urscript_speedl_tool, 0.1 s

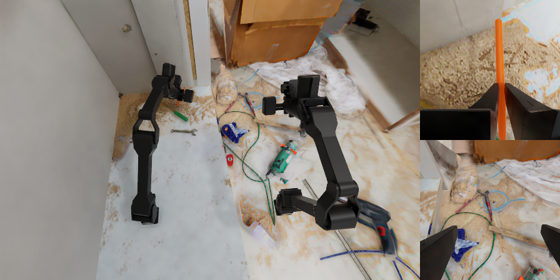R 262 582 467, -6 65 76, 100 0 9, 86. L -181 795 674, 14 87 47, 96 -1 -26, 4. Camera 951, -2 89 46, 100 2 0

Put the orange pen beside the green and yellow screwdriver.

speedl(in_tool([0.000, 0.000, 0.000, 0.00, 0.00, 0.00]), a=5) # right
rq_move(0) # right
speedl(in_tool([-0.010, -0.036, -0.027, 0.04, 0.00, -0.08]), a=5) # left
rq_move(255) # left
